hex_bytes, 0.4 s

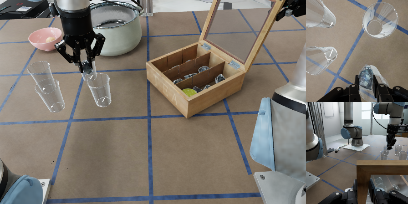R 333 294 621, -80 29 -52, -55 0 84, 24. L -212 404 548, -7 100 -6, 84 9 53, 26. Camera 534, -2 71 70, 100 3 0

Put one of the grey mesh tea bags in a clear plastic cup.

800800800800800800FFF8AE4F681377480F7FFFFD
